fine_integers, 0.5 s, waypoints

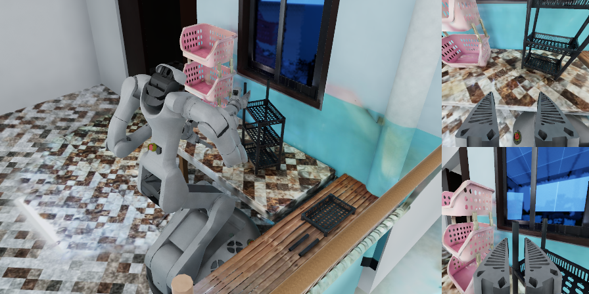R 542 194 443, 90 44 -5, 44 -90 1, 45. L 256 251 189, 71 0 -70, 0 -100 0, 119. Base. Camera -1031 -1166 1469, 59 58 -56, 70 -71 0
54180,19391,44269,-20270,-4789,-19274,4459,25590,25116,18898,28980,-25,12108,11860,0,0,0

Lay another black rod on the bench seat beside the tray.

54502,19556,44246,-20275,-4683,-19111,0,25545,25125,18846,28894,-17,12276,11871,0,-1,10
